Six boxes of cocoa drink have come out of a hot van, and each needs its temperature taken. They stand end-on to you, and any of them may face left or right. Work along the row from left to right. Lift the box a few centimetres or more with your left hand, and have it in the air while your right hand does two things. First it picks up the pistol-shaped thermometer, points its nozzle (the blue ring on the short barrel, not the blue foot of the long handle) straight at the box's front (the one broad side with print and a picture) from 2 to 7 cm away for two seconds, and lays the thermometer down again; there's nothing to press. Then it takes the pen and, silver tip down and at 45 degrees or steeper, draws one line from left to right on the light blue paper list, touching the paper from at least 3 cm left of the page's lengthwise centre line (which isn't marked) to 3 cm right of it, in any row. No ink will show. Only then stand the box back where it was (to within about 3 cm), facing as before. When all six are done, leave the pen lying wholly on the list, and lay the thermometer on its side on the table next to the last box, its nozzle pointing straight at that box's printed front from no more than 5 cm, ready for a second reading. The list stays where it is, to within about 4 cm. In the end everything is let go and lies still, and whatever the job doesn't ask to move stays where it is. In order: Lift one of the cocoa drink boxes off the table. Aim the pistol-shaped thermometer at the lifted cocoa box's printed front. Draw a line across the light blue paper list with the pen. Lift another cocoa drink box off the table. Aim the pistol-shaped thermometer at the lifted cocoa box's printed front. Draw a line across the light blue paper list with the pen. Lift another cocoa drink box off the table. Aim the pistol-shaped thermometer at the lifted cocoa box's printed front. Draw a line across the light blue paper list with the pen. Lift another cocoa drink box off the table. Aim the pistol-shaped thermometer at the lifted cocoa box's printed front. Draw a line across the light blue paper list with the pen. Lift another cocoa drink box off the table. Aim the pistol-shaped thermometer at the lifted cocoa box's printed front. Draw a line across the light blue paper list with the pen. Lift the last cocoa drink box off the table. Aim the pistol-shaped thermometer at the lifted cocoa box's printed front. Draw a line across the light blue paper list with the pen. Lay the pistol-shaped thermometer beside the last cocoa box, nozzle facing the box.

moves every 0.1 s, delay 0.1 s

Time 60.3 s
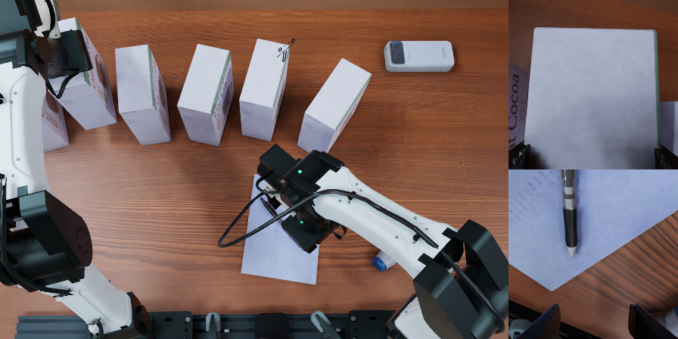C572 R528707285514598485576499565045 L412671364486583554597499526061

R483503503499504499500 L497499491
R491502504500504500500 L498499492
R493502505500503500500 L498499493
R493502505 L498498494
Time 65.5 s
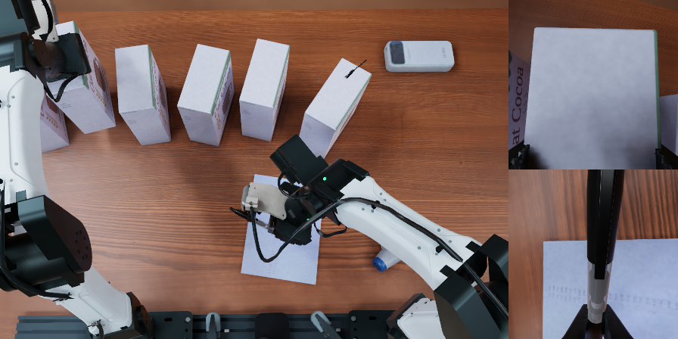C572 R507705288452587484512524596010 L412671361486583554596499527061

R488494484505467533490
R489497483504467533490
R490502484503467532490
R489503486504468533491
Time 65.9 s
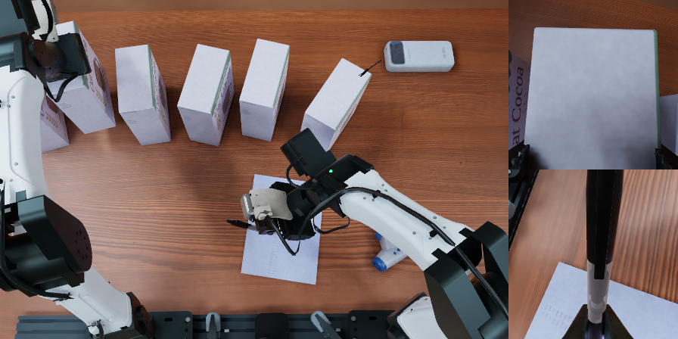C572 R501704287435570471476517595010 L412671361486583554596499527061

R488511493504475528491
R487515503505483523491
R492508504504491516491
R497500503503495511491
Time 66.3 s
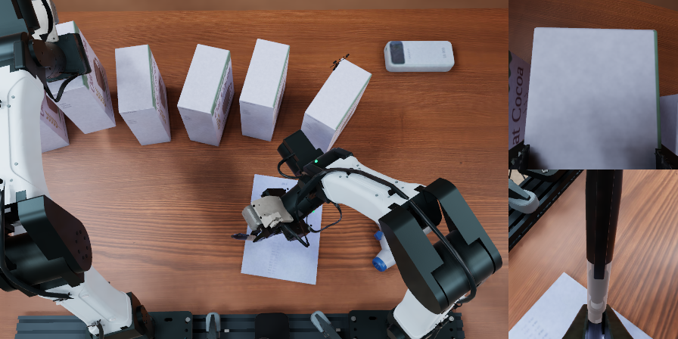C572 R498710284430556455451509587010 L412671361486583554596499527061

R499493502503498508491
R500494502502499506491
R501495502501500504491
R501495502500500503491
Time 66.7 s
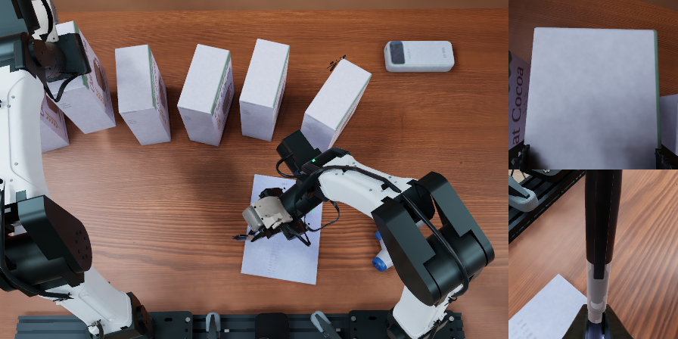C572 R497711284429553454448505585010 L412671361486583554596499527061

R501496502500500503491
R501496502501500504491
R502496501500500503491
R502497500
